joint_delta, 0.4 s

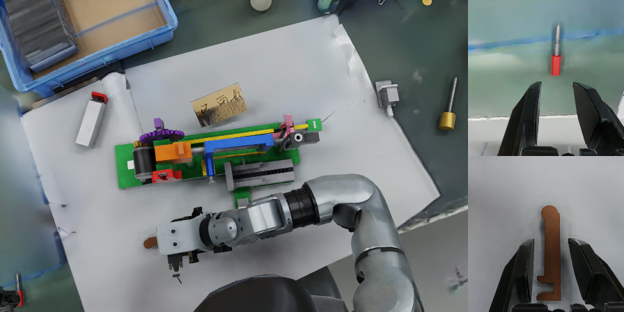R joints -65 -21 70 -15 55 45 -5, 179 120 25, 10 74 -67, 99 -15 -2, 31. L joints -99 96 -116 26 -64 59 -47, 160 411 56, -10 1 -100, -8 -100 -1, 30. Camera 155 4 824, 17 -5 -98, -30 -95 0

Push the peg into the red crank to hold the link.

R507508513523482482509501 L500500500500500500500501
